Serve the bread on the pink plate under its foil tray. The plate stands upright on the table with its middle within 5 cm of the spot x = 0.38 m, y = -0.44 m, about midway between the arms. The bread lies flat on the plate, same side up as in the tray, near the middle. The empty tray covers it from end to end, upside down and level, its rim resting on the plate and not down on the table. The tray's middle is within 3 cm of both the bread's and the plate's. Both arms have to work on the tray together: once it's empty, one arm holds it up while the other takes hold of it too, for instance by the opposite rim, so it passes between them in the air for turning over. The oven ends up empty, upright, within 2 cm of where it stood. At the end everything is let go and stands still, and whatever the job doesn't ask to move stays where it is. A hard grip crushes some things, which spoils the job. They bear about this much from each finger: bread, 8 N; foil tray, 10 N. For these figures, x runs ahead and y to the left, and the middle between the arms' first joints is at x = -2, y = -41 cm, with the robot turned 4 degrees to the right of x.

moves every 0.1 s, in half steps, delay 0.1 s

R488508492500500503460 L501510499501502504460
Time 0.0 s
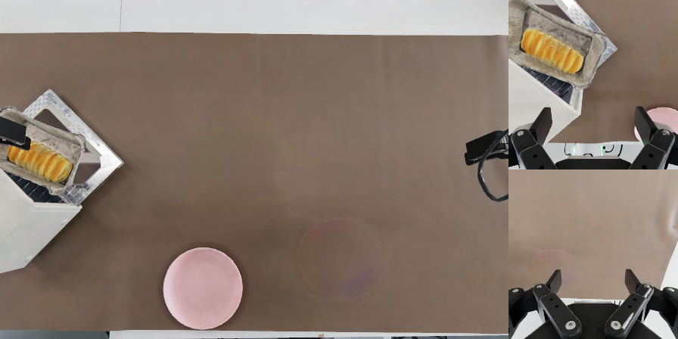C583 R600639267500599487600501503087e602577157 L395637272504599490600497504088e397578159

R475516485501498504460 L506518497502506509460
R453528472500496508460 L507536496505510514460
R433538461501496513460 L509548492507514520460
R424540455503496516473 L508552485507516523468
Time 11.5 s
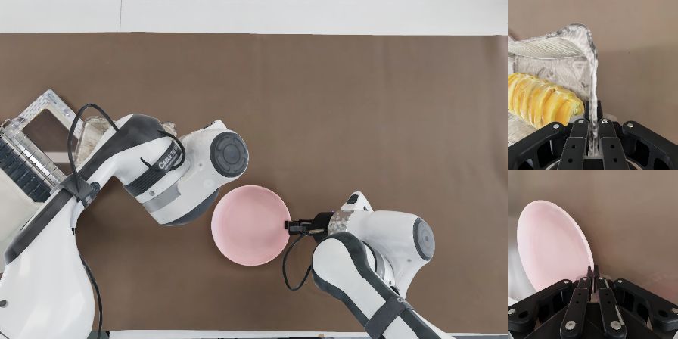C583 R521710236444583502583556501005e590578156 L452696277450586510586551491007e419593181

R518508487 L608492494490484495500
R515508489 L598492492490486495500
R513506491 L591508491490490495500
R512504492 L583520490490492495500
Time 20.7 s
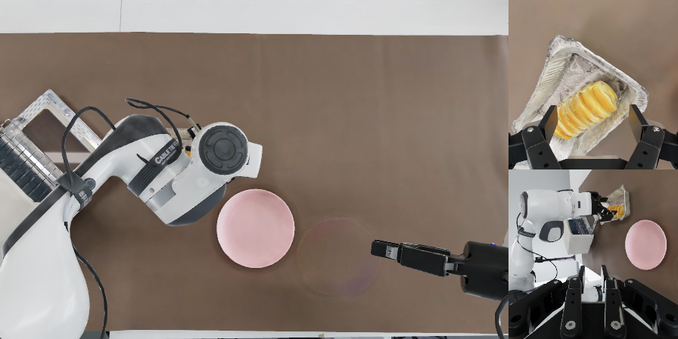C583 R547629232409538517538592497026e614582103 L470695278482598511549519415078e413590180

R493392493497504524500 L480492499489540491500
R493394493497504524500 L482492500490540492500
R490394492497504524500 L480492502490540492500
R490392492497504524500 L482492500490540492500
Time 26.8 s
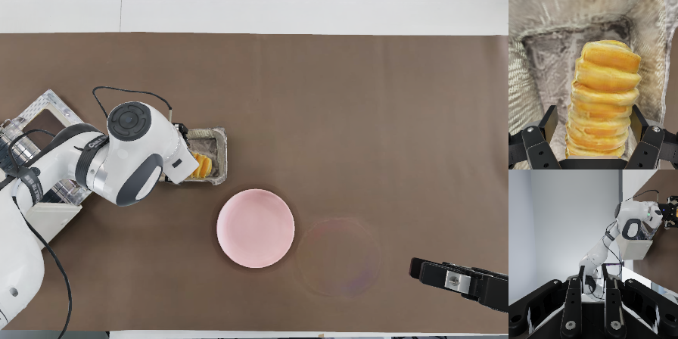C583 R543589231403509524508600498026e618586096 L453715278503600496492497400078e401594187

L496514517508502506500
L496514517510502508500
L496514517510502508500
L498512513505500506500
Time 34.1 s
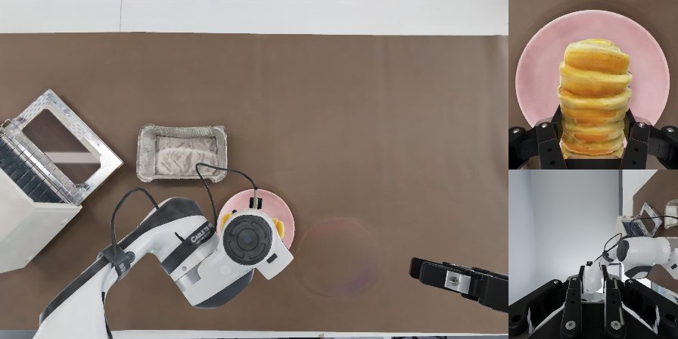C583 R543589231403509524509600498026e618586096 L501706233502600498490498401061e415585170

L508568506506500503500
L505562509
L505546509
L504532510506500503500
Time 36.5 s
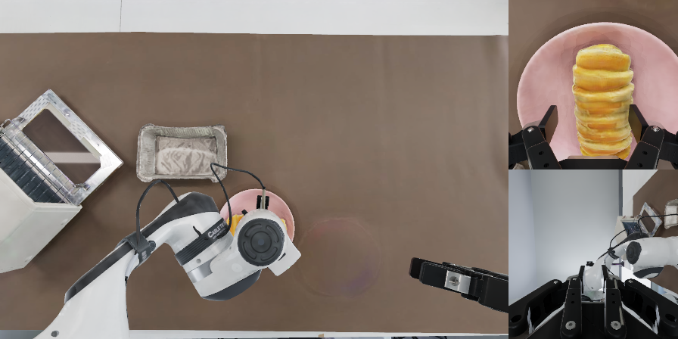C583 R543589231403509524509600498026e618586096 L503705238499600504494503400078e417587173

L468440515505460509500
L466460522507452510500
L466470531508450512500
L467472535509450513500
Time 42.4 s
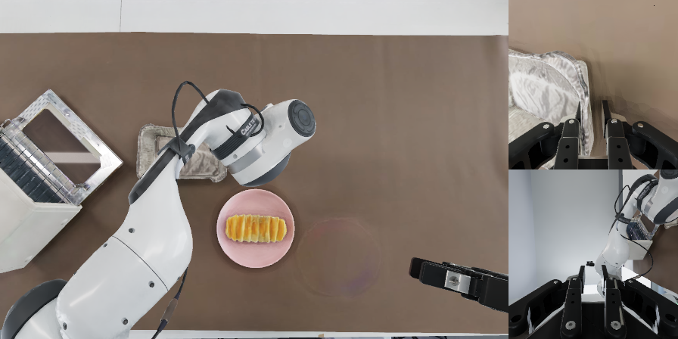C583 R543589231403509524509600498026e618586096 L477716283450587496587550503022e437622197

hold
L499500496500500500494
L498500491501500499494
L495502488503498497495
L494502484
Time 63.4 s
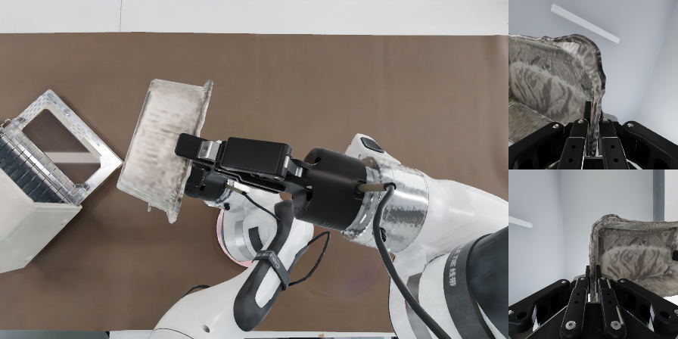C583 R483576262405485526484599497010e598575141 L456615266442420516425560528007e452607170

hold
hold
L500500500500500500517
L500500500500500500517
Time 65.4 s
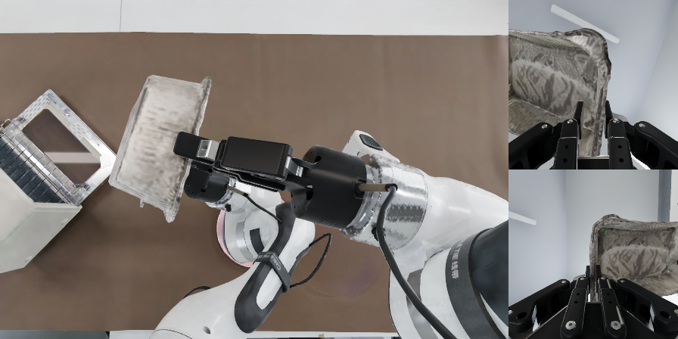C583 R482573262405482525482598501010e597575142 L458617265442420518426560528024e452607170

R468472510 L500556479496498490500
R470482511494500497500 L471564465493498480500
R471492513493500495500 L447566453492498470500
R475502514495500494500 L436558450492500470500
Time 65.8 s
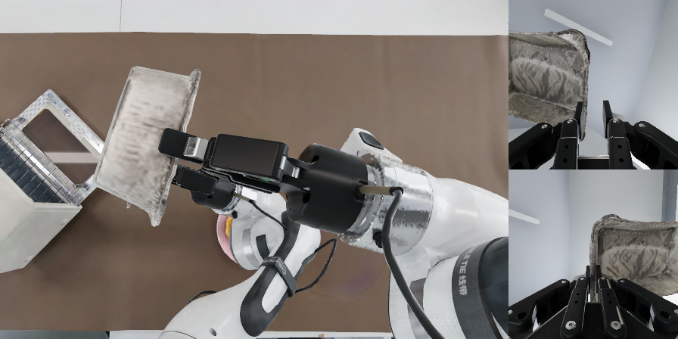C583 R480568262405481526480598501010e597575142 L456625262436426521430568524024e452606169

R478508514495500494500 L421550445489502467500
R480512513496500496500 L410546442488502463500
R482512510496500496500 L405544443486504461500
R482514510496500496500 L396540448485504460540
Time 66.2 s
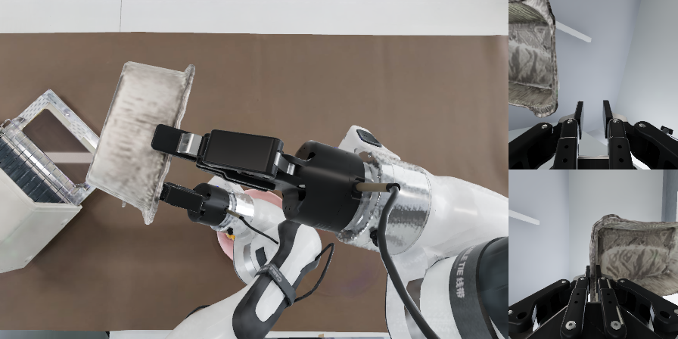C583 R480567262405481526481598500010e596575143 L449630255427436524440577520024e449602166

R484512509496500496500 L391536450485504460540
R485510508 L388534453485504460540
R490506507 L383530454487504458533
R494502505 L381528454487504458520
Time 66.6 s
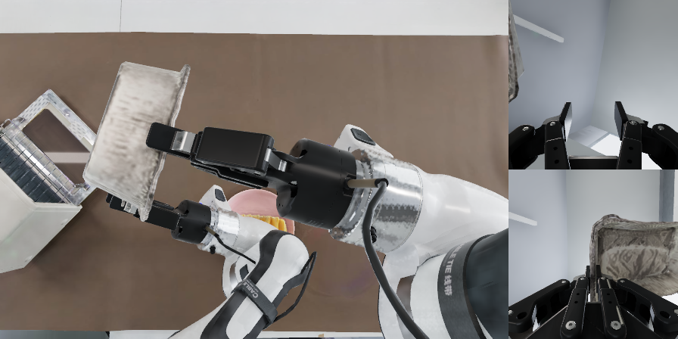C583 R478569263405483526482598499010e596575144 L437633250418451529454587515062e439592162

L379526453488502457508
L406522461492502467500
L406524458492500467500
R503500497 L405528457490500466500
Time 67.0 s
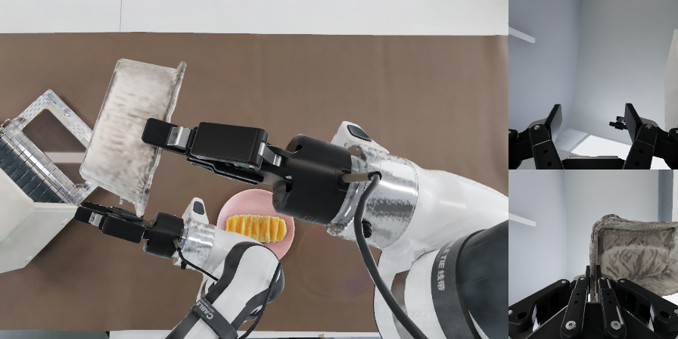C583 R477569264405483526483598499010e595575145 L424634246412466532467594510070e427584156

R503500497 L393532453491500463500
R503500497 L413528460493500468500
R506510495 L409524458492500464500
R512520492 L405524457489498458500
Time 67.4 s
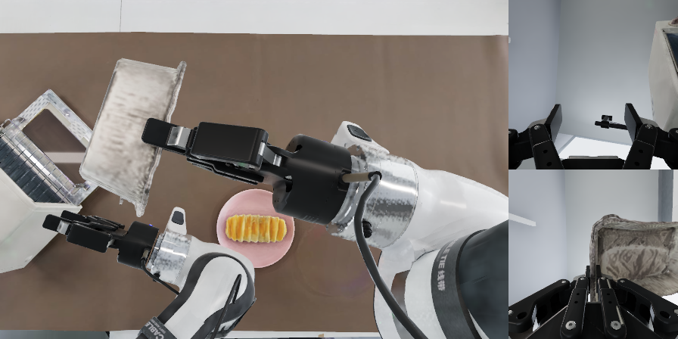C583 R477569264405484526483598499010e595575145 L412635242408481534481598505070e413578149

R513524491500498500500 L409524458491498460500
R525548483501496501500 L406518461487496455500
R535568476503494503500 L404514463484496452500
R538564474504494504500 L420514468485496457500
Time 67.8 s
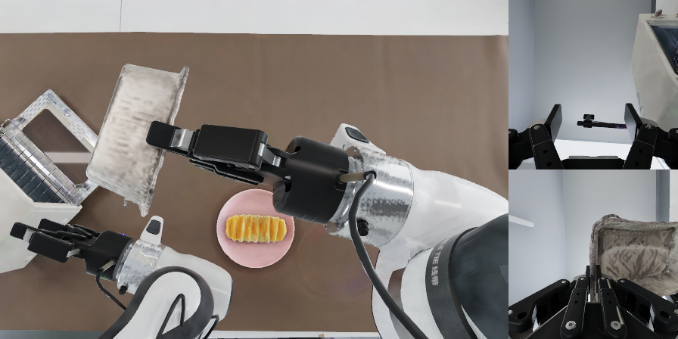C583 R478574264404485525484599497010e595575145 L402635239406496533496600501070e400575142

R548568467505494506500 L421514469484496455500
R554566462508496509500 L422516471485496454500
R555556459508496509500 L431520471485496457500
R557560456508496512500 L431520471485496457500
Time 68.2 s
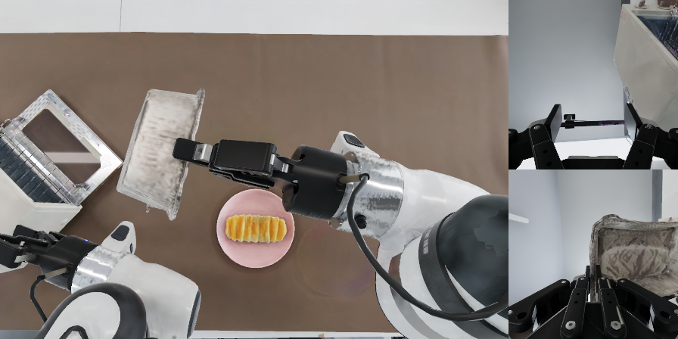C583 R481587262403486521485599496010e596575144 L392633238406515532514599496070e385576134

R560562456508496512500 L431522471484496455500
R556556460508498512500 L439522471485498460500
R559560461508498512500 L450524475488498465500
R557560459508498512500 L462526475489498470500
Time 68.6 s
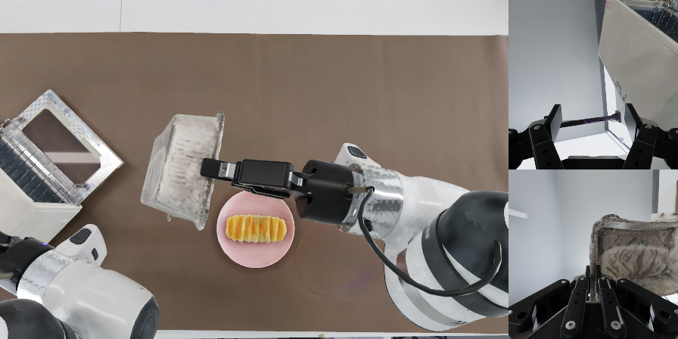C583 R486598259403485518484599496010e598575143 L383631236410532529530595491070e374578127

R554552462508500512500 L473528479491498475500
R557554462508500512500 L484530482492498483500
R559556461509500513500 L492532485494500487500
R556548463509500513500 L498532486495500488500
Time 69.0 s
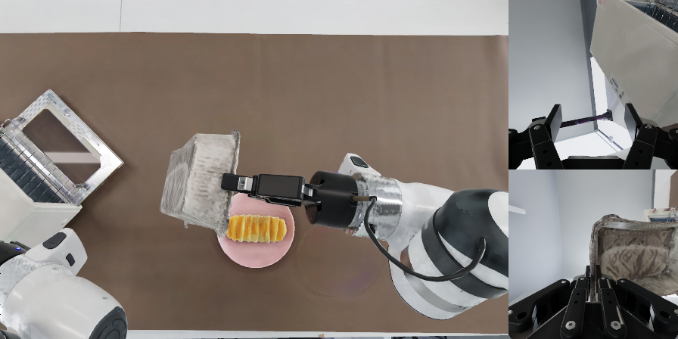C583 R492611254402484514483599497010e599575144 L380631235412538529536593489070e369580123

R556554463508500515500 L498532486495498491500
R553558463506500513500 L498530486495498491500
R546552467508500512500 L496528487495498491500
R538560468508498512500 L496524490498498491500
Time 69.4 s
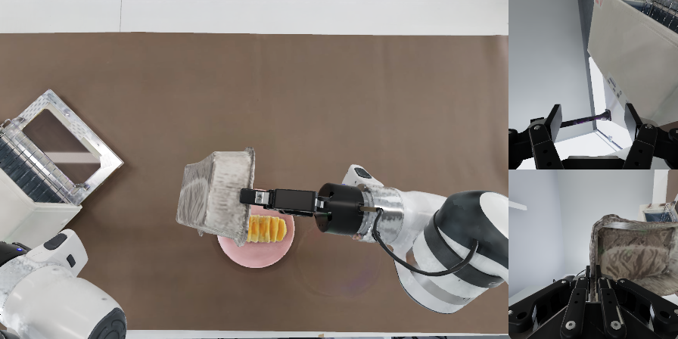C583 R496620250402482512481598496010e599575144 L380633234413540528538592488070e369581123

R531568466509498510500 L496516493499498493500
R527564470509498510500 L496508496
R523570469509498510500 L497502497
R520574466509496510500
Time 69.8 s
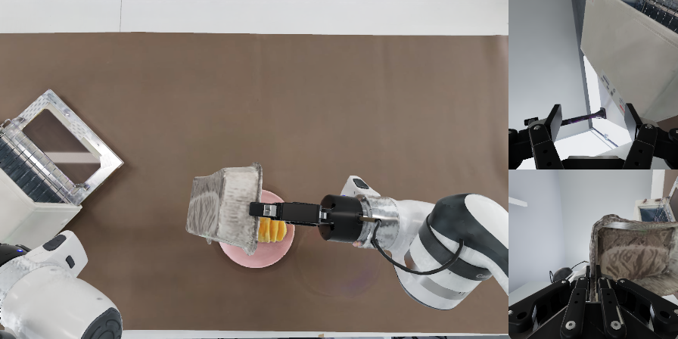C583 R498632245402480509479598497010e598576148 L379635233414543527540591487070e368581122

R519564467509498510500
R519568467509498510500
R520570466508498509500
R520564468508498509500
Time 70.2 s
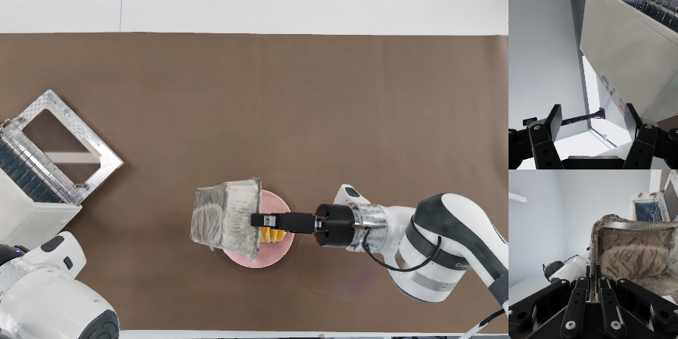C583 R499642241403478507478598497010e596577153 L379635233414543527541590487070e368581122

R521558470508498509500
R520548474509498510500
R521538478509498510500
R519530483508500509500
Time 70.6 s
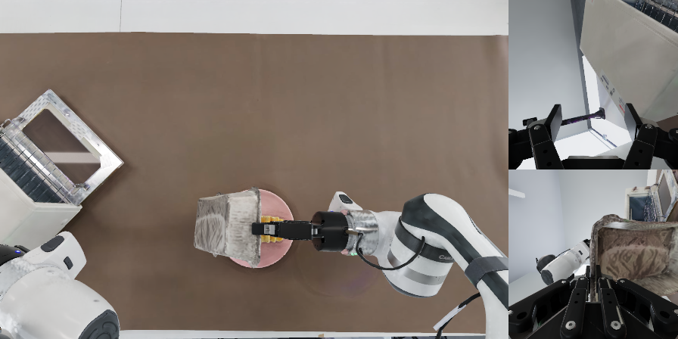C583 R499651237403477504477597497010e594578158 L379635233414543527541590487070e368581122

R519524485508502509500
R520514487508502509500
R520510487508502509500
R520508487508502509500
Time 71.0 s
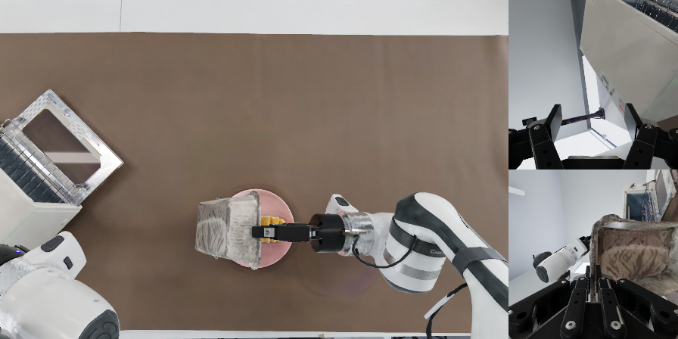C583 R499656236403477503477597497010e593580162 L379635233414543527541590487070e368581122

R519508488508502509500
R519510488508502509500
R520508490507502507500
R520502493508504506500
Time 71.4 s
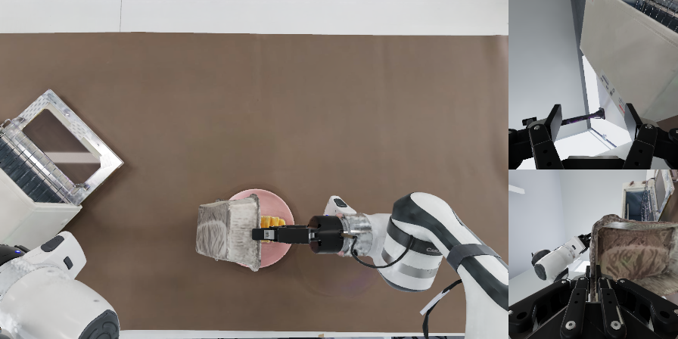C583 R499659234403477502477597497010e592580163 L379635233414543527541590487070e368581122

R520496495508504506500
R520492495510504508500
R520492495507504507500
R520490495507504507500
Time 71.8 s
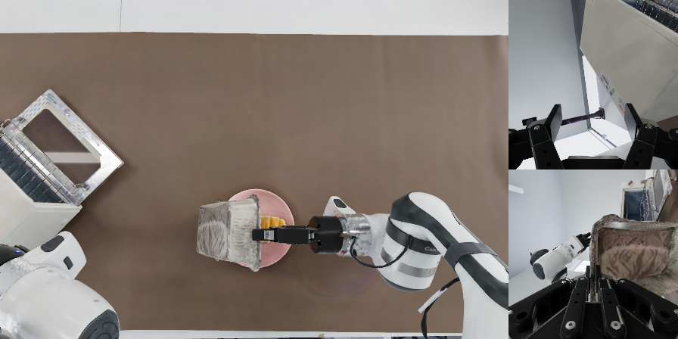C583 R500659234403476502476597498010e592580164 L379635233414543527541590487070e368581122

R517494495505504506500
R513496496504502504500
R506496497
hold
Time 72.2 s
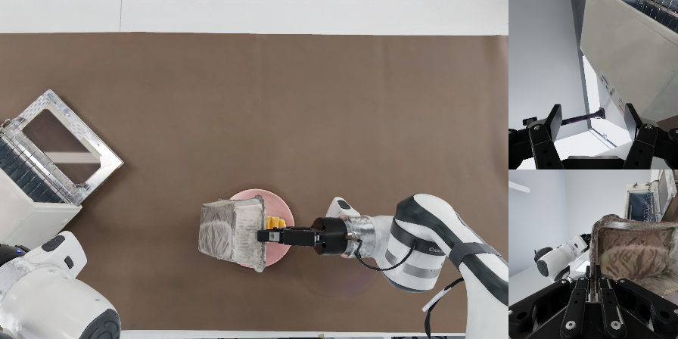C583 R502658234404473503473596501010e593580164 L379635233414542527541591487070e368581122

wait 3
R499510499
R499522499
R500542497
R501558499
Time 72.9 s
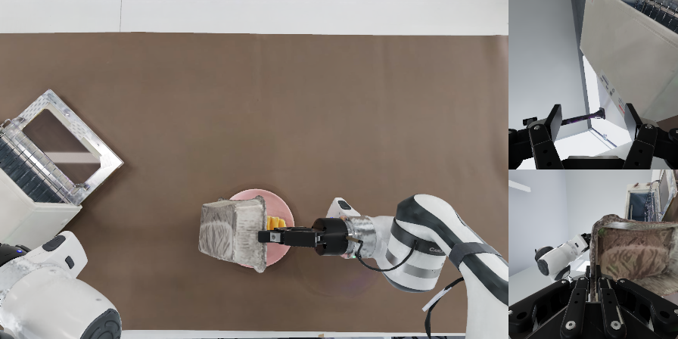C583 R502659233404474502474596501010e592581166 L380635233414542527540591487070e368581122

R503562500
R503558503
R512550505499500499500
R521540508
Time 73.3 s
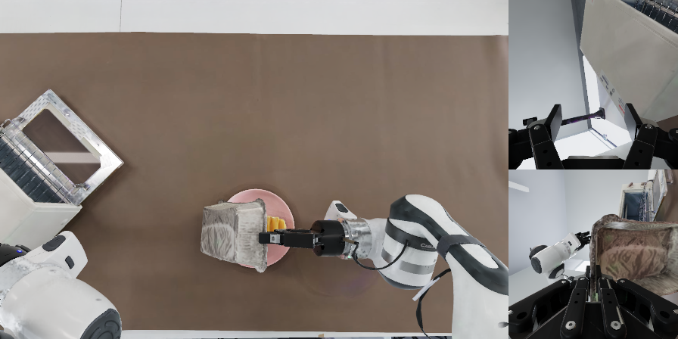C583 R502668232404474503474597500010e591583170 L380635233414542527540591487070e368581122

R531534510500500494506
R538530509500500492506
R538528509501500489505
R538528506501500489500
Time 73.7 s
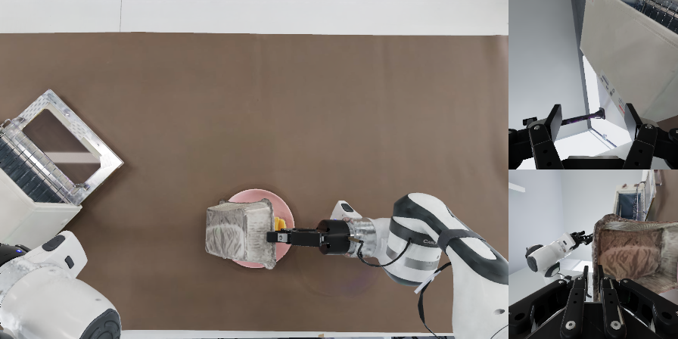C583 R508672233403477502477597501016e591584173 L380635233414542527541591488070e368581122

R531528504501500486506
R527528503499500484506
R523526501500502479518
R521522500500502476513
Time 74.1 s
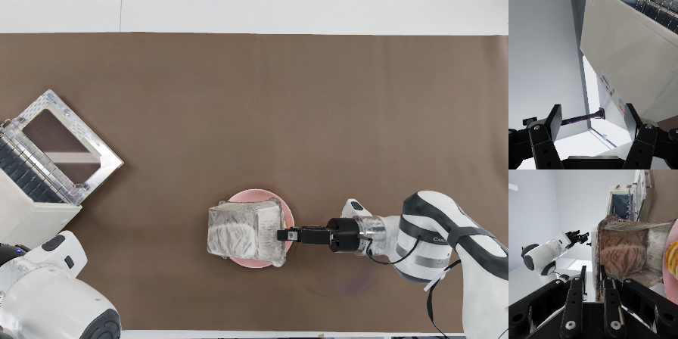C583 R512677233401483502483599501028e593584172 L380635233414543527541591488070e368581122

R521518500499502472525
R524512497499502472514
R523508496496502469528
R523508496495502467517
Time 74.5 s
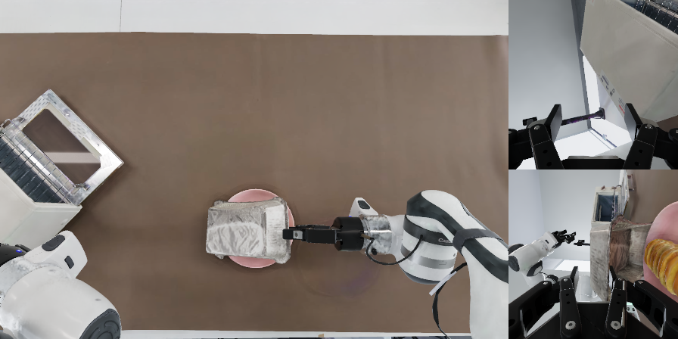C583 R515681233400496501496600502055e594582169 L380635233414543527541591488070e368581122

R517512495495502467527
R514514495495504464514
R509524495495504464521
R503532492495502462508
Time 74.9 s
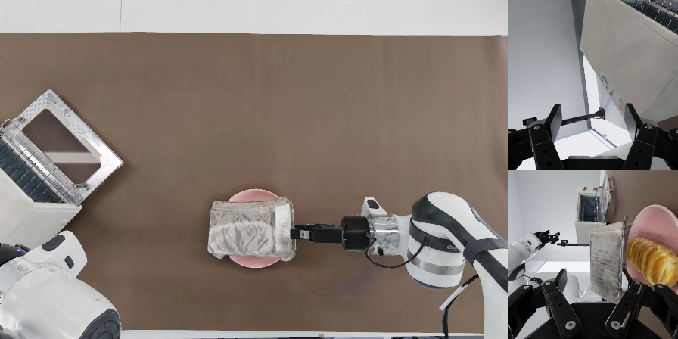C583 R518685234401511502511599502076e595580164 L380635233414543527541591488070e368581122

R502538490495502464508
R502542493495502467500
R505542493494504470500
R506542495494504473500
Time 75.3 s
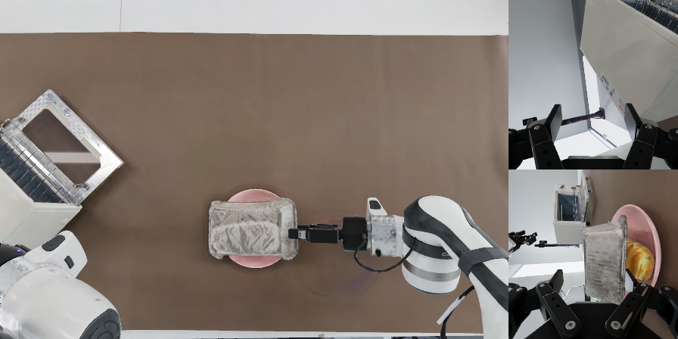C583 R518693233404526502526596502084e595579161 L380635233414543527541591488070e368581122

R506536495494504478500
R507530496495502483500
R506524497494502487500
R504522499495504488500
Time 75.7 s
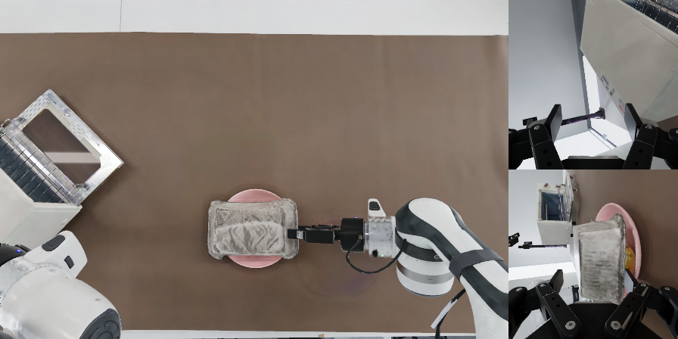C583 R520698233406534502534594502084e595579161 L380635233414542527541591488070e368581122

R503518500495504491500
R504514499493504493500
R510512499495502494500
R517512501495502494500
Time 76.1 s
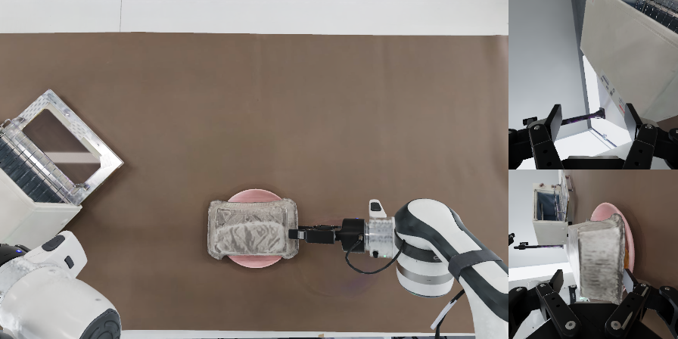C583 R521699232407536502536593502084e595579161 L380635233414542527541591488070e368581122

R527512503495504494500
R532512506494504497500
R544502504494504497500
R551492503496504498500
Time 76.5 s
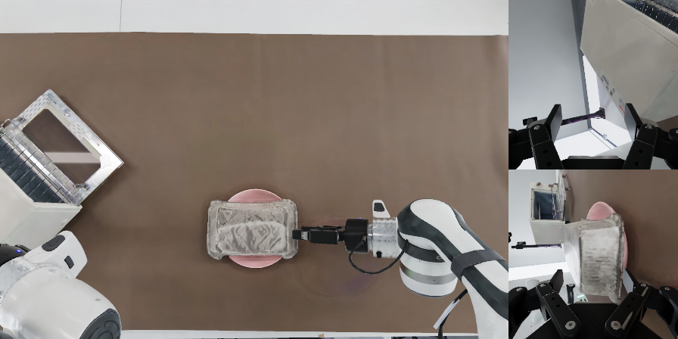C583 R525701232407537502537593501084e596579161 L380635233414542527541591488070e368581122

R565468501
R578448500
R584430497496504501500
R587418495496506501500
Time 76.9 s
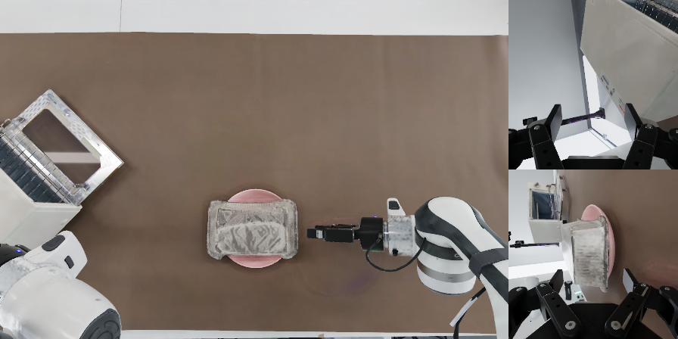C583 R537698233408538501538592501084e599578158 L380635233414542527541591488070e368581122

R568424492496506501500
R550436490496506501500
R527456489496504501500
R512472489
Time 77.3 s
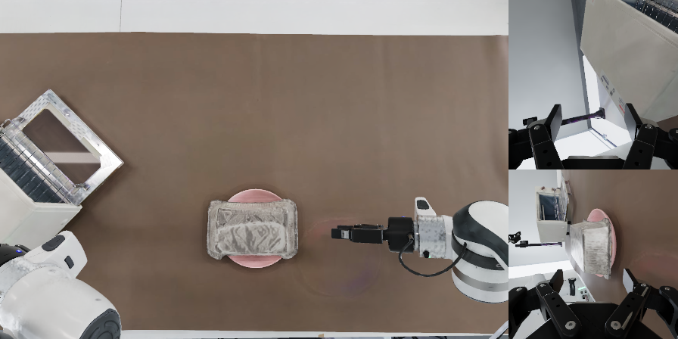C583 R544691233407538502538593501084e603576153 L380635233414542527541591488070e368581122

R503482492
R500486494496504501500
R502486496496504501500
R502486496
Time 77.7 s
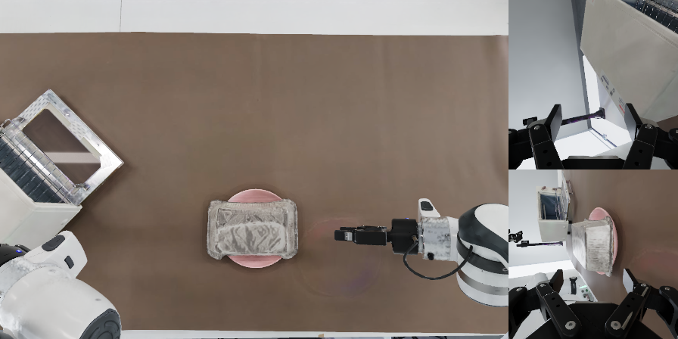C583 R545690233407537501537593500084e604576151 L380635233414542527541591488070e368581122

R501486499
R501488499
R501494499
hold
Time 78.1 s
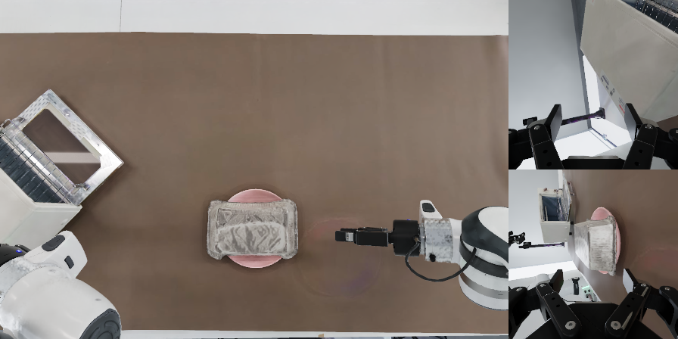C583 R545688232407537502537593499084e604576149 L380635233414542527541591488070e368581122

R501504501
R503506503
R501506504
R500506503
R500506503
R500506503
R500506503
R500506503
R500506503
R500506503
R500504503
R500504503
R499504501
R499504501
R499504501
R499504501
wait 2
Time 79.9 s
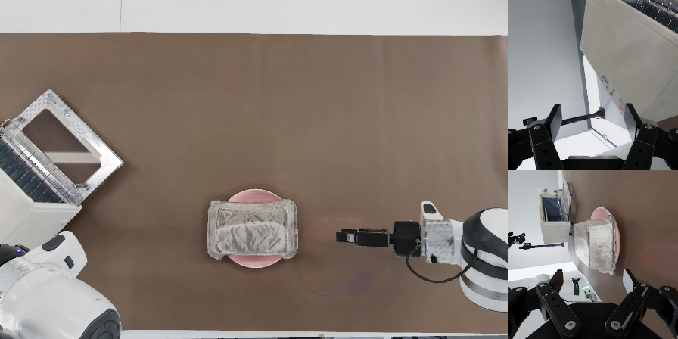C583 R545688232407537502537593499084e604576149 L380635233414542527541591487070e368581122

done
